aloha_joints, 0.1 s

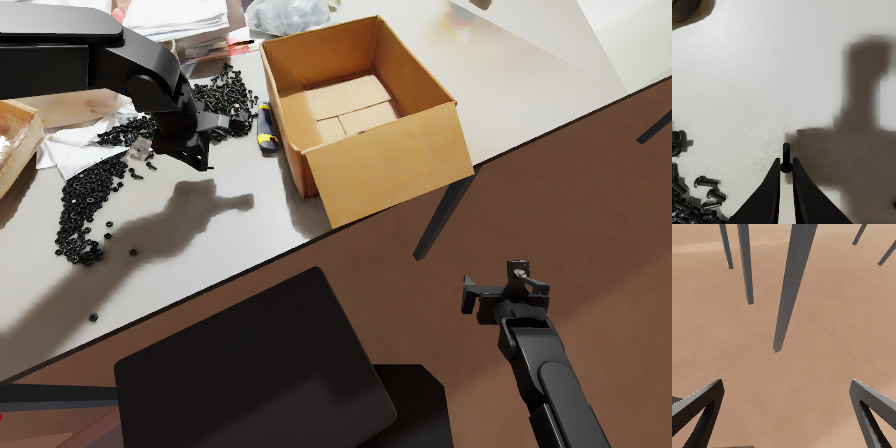R joints 22 9 -4 -95 -2 -1 18, 421 -292 -135, 82 -11 -56, -3 -99 14, 99. L joints 84 -42 -111 74 66 -47 -55, 580 272 41, -3 1 -100, -100 -9 3, 9. Torso joints 60. Base. Camera 218 24 455, 50 1 -87, 0 -100 -1
[1.472, -0.728, -1.936, 1.283, 1.157, -0.826, -0.956, 0.09, 0.385, 0.156, -0.066, -1.660, -0.035, -0.021, 0.315, 0.99, 0.060, 0.000, 0.000, 0.000]

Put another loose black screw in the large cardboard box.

[1.550, -0.698, -1.934, 1.318, 1.292, -0.754, -1.071, 0.00, 0.385, 0.156, -0.066, -1.660, -0.035, -0.021, 0.315, 0.99, 0.060, 0.000, 0.000, 0.000]
